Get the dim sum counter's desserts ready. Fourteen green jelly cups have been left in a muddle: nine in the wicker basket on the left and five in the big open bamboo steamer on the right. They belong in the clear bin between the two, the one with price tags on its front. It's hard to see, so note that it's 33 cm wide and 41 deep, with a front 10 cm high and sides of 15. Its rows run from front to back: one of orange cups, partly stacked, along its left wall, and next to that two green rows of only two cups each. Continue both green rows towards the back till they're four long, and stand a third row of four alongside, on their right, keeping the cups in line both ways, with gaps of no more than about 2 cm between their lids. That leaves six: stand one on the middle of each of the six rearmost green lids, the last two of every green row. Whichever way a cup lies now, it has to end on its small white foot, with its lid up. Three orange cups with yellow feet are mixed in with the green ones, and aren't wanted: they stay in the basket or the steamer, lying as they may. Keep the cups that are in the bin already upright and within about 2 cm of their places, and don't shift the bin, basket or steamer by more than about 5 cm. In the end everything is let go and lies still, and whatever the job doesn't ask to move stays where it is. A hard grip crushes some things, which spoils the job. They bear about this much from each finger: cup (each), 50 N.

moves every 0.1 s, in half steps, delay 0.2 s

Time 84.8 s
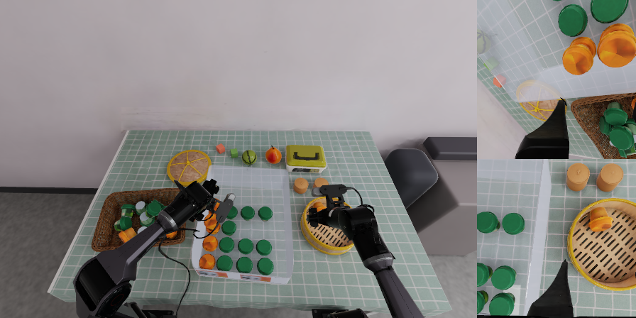C551 R560680334498587550600499505074 L460682350491590543455535418073

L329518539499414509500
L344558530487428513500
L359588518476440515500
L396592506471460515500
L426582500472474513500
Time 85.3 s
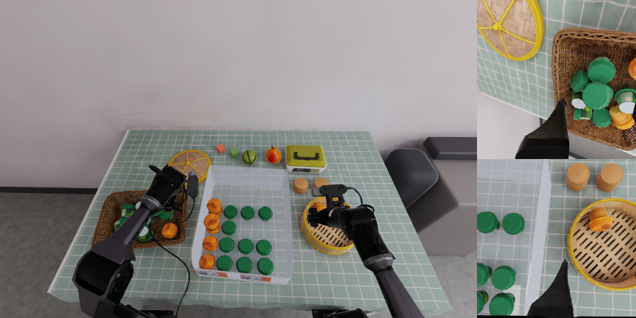C551 R560680334498587550600499505074 L426686358466589529506533406073

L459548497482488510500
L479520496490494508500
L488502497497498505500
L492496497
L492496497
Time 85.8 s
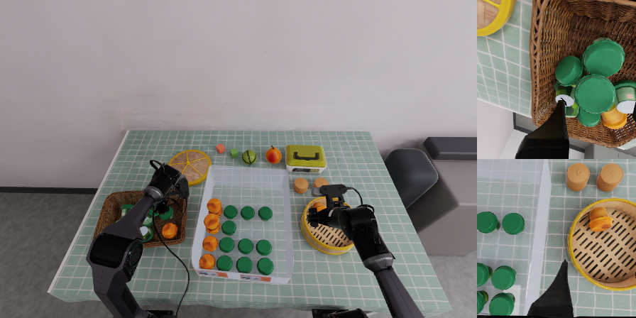C551 R560680334498587550600499505074 L414699359459590512519521404073

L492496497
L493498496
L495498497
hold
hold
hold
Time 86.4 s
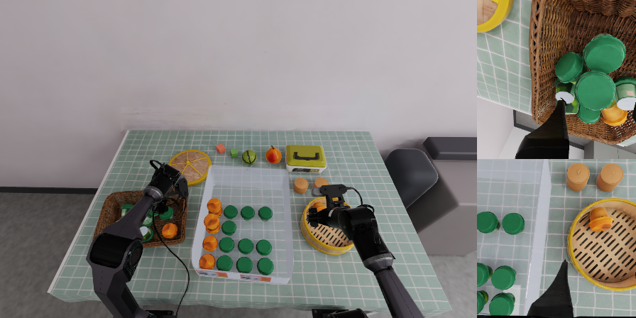C551 R560680334498587550600499505074 L413699359457590511519521404073

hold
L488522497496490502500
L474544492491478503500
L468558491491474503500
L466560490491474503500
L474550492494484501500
